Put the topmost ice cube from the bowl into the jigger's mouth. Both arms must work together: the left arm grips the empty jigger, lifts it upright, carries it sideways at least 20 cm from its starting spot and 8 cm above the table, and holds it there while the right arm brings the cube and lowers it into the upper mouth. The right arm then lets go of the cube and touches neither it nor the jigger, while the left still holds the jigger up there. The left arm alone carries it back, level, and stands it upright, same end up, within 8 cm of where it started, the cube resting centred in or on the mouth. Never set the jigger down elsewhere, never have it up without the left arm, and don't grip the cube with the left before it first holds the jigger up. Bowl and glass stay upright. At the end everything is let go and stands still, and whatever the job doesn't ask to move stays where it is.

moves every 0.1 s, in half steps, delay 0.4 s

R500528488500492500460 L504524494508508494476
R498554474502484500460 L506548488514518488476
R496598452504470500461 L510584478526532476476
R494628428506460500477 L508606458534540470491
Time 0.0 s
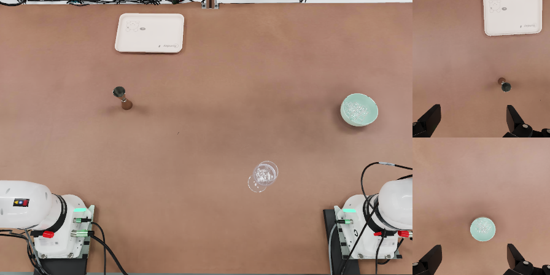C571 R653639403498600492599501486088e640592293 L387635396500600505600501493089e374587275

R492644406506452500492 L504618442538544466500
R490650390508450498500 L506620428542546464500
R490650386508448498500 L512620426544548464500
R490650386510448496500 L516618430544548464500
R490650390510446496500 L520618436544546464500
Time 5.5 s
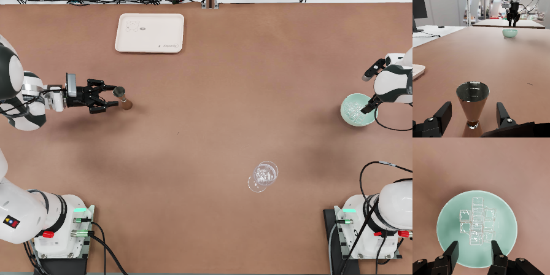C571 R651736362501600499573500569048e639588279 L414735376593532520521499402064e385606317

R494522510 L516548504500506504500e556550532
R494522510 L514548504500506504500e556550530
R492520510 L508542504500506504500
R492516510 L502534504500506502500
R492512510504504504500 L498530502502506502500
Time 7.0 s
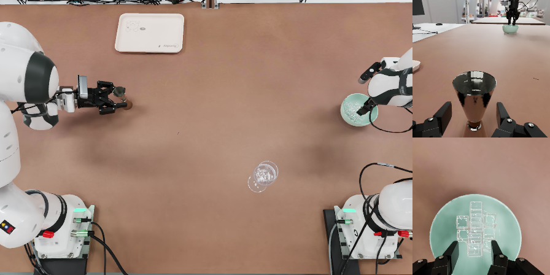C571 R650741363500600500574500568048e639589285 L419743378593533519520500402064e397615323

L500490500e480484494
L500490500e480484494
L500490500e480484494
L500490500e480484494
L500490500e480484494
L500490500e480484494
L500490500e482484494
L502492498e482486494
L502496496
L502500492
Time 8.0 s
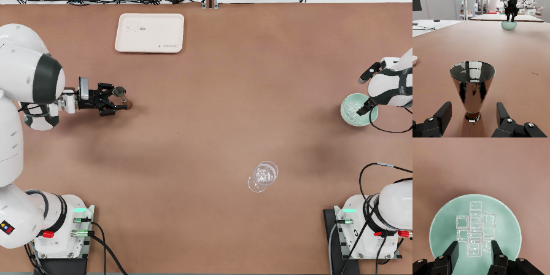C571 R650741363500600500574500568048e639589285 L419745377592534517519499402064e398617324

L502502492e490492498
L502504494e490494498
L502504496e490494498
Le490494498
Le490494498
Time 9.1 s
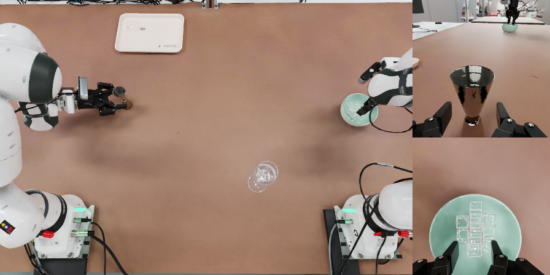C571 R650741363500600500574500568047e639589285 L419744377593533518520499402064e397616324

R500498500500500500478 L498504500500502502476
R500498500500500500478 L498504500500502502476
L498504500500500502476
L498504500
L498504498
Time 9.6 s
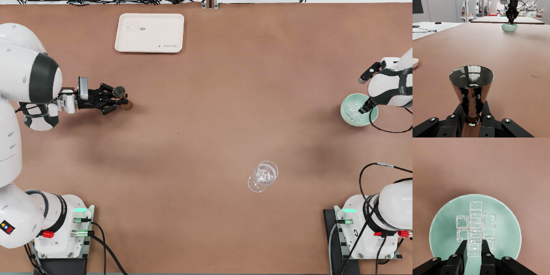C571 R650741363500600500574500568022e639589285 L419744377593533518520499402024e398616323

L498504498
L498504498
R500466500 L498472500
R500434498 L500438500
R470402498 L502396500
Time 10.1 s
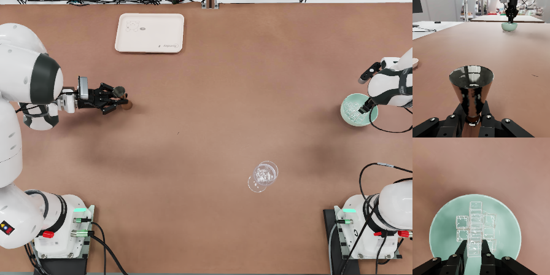C571 R650741363500600500574500568022e639589284 L419744377592534518519500402024e398615323

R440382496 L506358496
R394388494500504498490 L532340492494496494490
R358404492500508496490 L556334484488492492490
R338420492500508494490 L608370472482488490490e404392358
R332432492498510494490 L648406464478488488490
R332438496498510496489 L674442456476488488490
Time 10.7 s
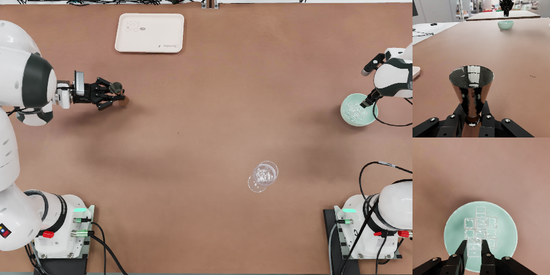C571 R645729364498600500573502568022e639587275 L418735378591537516515507401024e397609316

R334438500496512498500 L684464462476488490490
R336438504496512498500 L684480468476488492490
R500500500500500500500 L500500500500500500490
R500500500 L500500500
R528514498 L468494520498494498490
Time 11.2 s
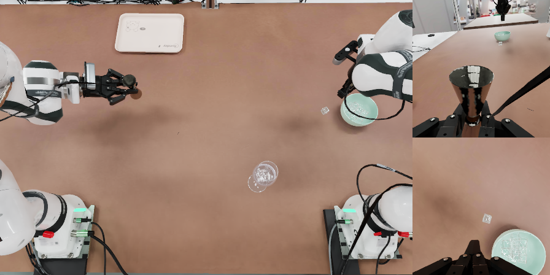C571 R613713363499600501575500567000e636587261 L439718373592536517514511402024e388594297

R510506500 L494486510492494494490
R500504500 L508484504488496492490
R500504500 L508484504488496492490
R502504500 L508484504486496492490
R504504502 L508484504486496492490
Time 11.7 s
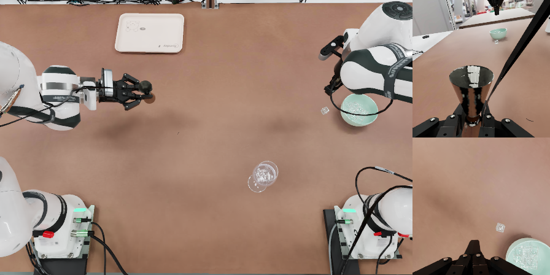C571 R603708363499600501575500567000e636587261 L449720370591538517511516402024e390593294

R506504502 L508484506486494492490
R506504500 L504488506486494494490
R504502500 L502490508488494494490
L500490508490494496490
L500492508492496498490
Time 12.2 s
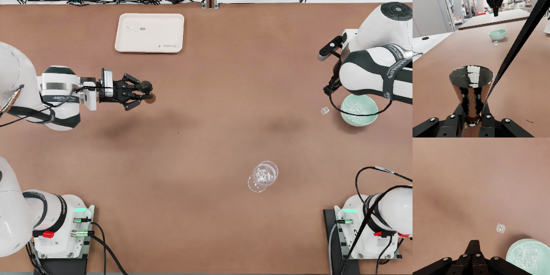C571 R603709363499600501574500567000e635587261 L450719369592537516511516402024e390593294

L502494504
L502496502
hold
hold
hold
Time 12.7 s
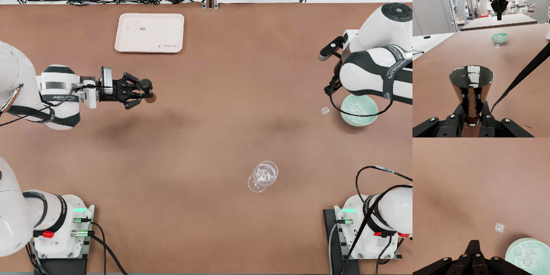C571 R603709363499600501575500567000e635587261 L450718370592536516513511401024e390593294

hold
R504510502500490500540 L526498494498500500490
R510520504500476500540 L554496490496498500490
R520536506500456500540 L598496486494496498490
R528548508498442498531 L632494484492492498490
R534560512498434498519 L644498482490492500490
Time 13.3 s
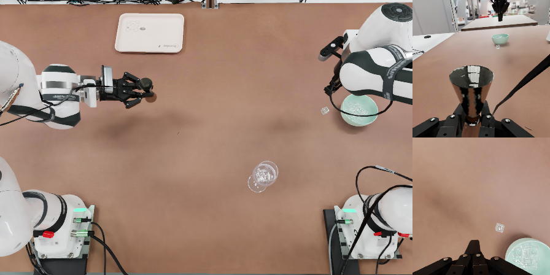C571 R603709363499600501575500567001e635587261 L451718371592535516513510401024e390593294

R534566516496430498507 L640500482490492500490
R532572520496426496500 L616504488492492500490
R532576520496426494500 L594508496492492500490
R530578520496424494500 L566516502494492502490
R530578520496424494500 L550522508496492504490
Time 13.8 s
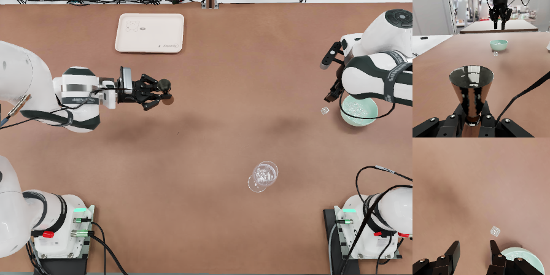C571 R607713363498600503554499584045e636587262 L470715367593534516515505401024e393593291

R532576520496424494500 L530528510498494504490
R534576520496424492500 L518532510498496504490
R532572518498426492500 L510534510500496504490
R530572516498430492500 L508536510500496504490
R526564514498438494500 L508534510500496504490
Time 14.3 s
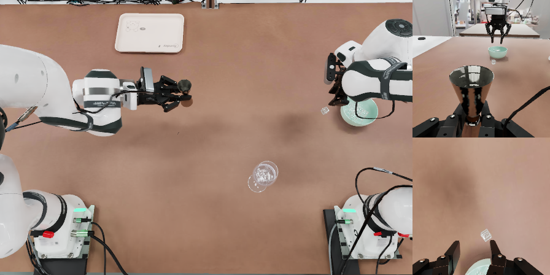C571 R612723365497600502513499599045e635587270 L485711364593533516517501401024e397593288

R524558512496446494500 L508534510500496504490
R520548512496458494500 L508532508
R516540510496466494500 L506528506
R512532510498476494500 L504518506
R508526510498484494500 L500506504
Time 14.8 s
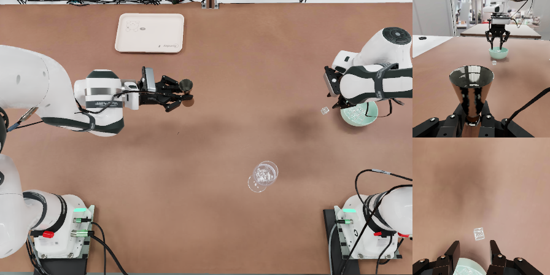C571 R617732367497600502474498596045e634588279 L486712364593533517518500402024e398594288

R508522510498488494500 L496496502
R508522508496488494500 L494490500
R508522508496490494500 L494488498
R508522508496490494500 L496488496
R506520510496492496500 L498490492
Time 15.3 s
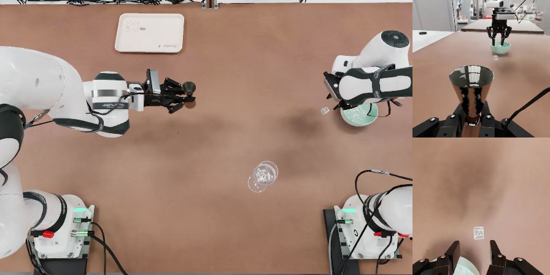C571 R619735367498600501462498592045e634589282 L488717365592535518519500402024e402596290

R504516510498494498500 L498490492
R502510510 L498492492
R500504506 L498492492
L496494494
R498494498 L496494494
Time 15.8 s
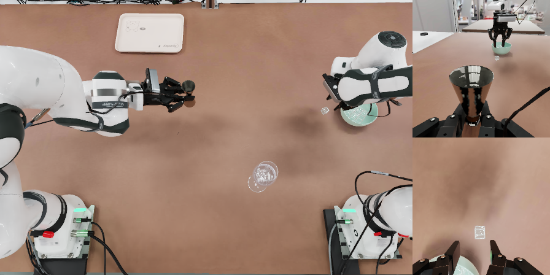C571 R620737367499600500458500591045e633589284 L487716366592535518519500402024e402596290

R500494496 L496494494
R500494496 L498496496
R500494496
R500494496
R500494496
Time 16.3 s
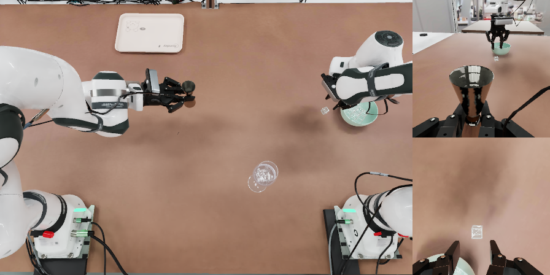C571 R620739369500600500457500590045e633590287 L487716366592534518519501402024e402596290

R500494496
R500494496
R500494496
R500494496
R500494494
R500496494
R500498494
R500500494
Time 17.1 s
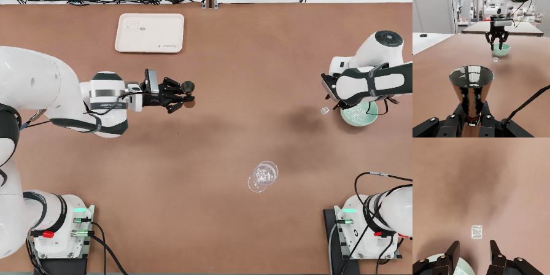C571 R620739369500600500457500590045e633590287 L487715365592534518519500402024e401595289

hold
hold
hold
hold
hold
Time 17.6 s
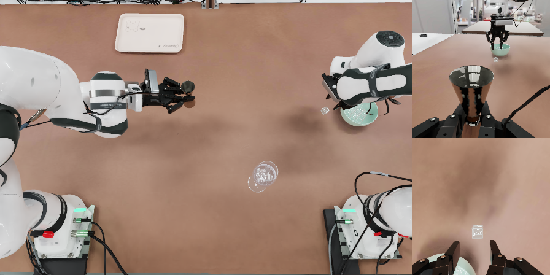C571 R620738368500600500457500590045e633590286 L487715365592534518519500402024e401595289

R500528502
R500550504
R500560504
R500572506
R498572510
R496568512
R496562512
R494554514
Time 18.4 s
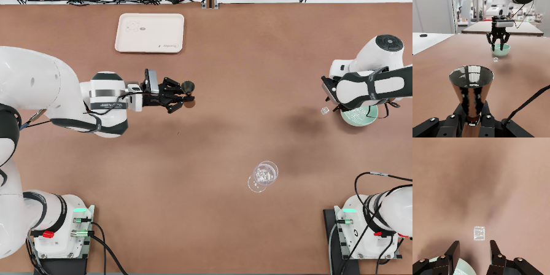C571 R620741367500600501457499590045e633590287 L487715365592534518519500402024e401595289

R494548516
R494544518
R494542518
R496544518
R496540518
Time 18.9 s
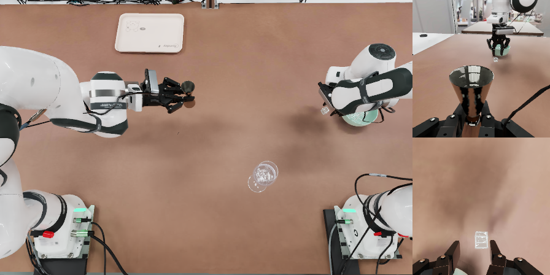C571 R621748367500600501457499590045e631592294 L487715365592534518519500402024e401595289

R496534516
R496530516
R496526516
R496524516
R498524516
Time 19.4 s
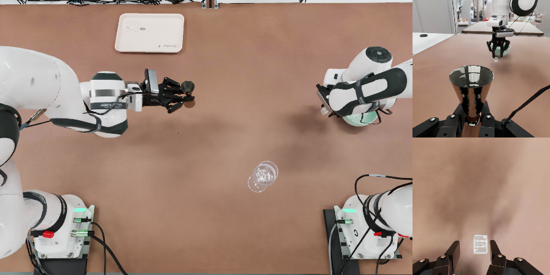C571 R620751367500600501457499590045e630594297 L487715365592534518519500402024e401595289

R498524512
R500522508
R500514504
R500506502
hold
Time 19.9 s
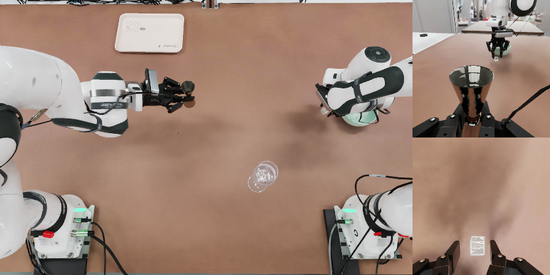C571 R620753368500600501457499590045e629595299 L487716365592534518519501402024e401595289

R500492498
R500492496
R500492496
R500492496
R500492496
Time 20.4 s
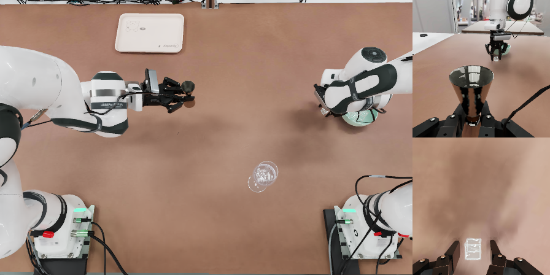C571 R620756369500600500457500590045e628597303 L487716365592534518519501402024e401595289

R500492496
R500492496
R500492496
R500492496
R500494494
R502496492
R502498492
R500500494
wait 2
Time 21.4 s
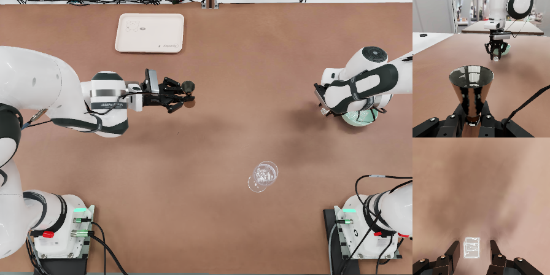C571 R620755370500600500457499590045e629596303 L487716365592534518519501402024e401595289

hold
hold
R500500502500500498460
R500500502500500498460
R500500502500500498460
R500500502500500498472
